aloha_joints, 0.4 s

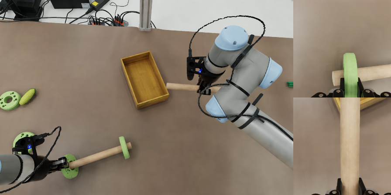R joints 52 -53 86 -90 123 -38, 586 -269 125, 0 0 -100, 100 -3 0, 27. L joints -18 -89 -119 -123 -98 -102, 253 249 81, 10 -26 -96, 35 -90 28, 21. Camera 227 -29 834, 39 -2 -92, 4 -100 4
[-0.319, -1.557, -2.071, -2.149, -1.702, -1.772, 0.24, 0.908, -0.926, 1.503, -1.567, 2.146, -0.670, 0.31]

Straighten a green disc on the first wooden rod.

[-0.350, -1.730, -2.103, -1.705, -1.767, -1.716, 0.07, 0.908, -0.926, 1.503, -1.567, 2.146, -0.670, 0.09]
